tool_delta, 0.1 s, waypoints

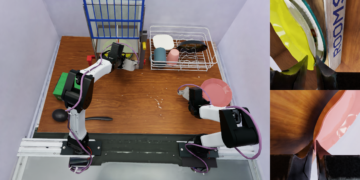R 464 908 428, 55 61 58, 42 -79 44, 4. L -92 838 680, 12 72 68, -17 69 -70, 15. Camera 934, 4 87 48, 100 -5 0

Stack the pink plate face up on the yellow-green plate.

R500500500500500501496 L501500493501500501498
